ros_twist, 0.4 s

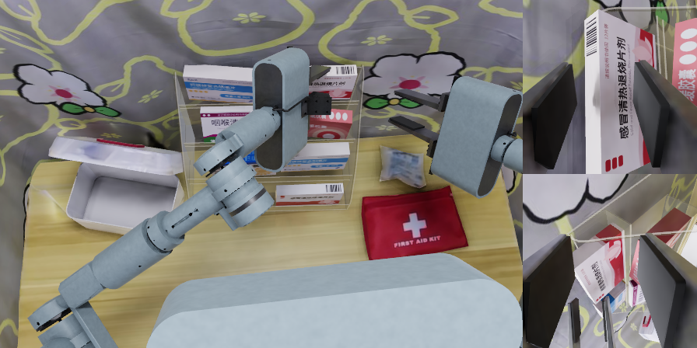R 509 -239 285, 69 49 -53, -68 16 -72, 40. L 558 -106 303, 60 -55 -59, -67 5 -74, 37. Camera 159 31 1020, 33 -4 -94, -11 -99 0

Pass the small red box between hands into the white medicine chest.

right_twist: {linear: {x: 0.000, y: 0.000, z: 0.000}, angular: {x: 0.00, y: 0.00, z: 0.00}}
right_gripper: {position: 0.039}
left_twist: {linear: {x: -0.035, y: 0.002, z: 0.044}, angular: {x: -0.01, y: -0.01, z: 0.00}}
left_gripper: {position: 0.047}
